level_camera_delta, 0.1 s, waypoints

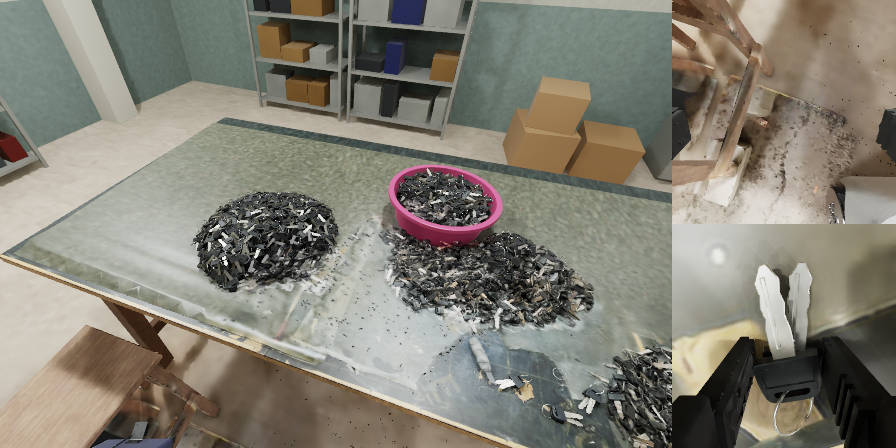R 867 657 47, 0 100 0, 69 1 -73, 28. L -434 903 227, -1 86 51, 100 0 2, 82. Base. Camera 669, 0 67 75, 100 -1 0

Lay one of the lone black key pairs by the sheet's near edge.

R500480497499500499488 L500500500500500500500 B500500500
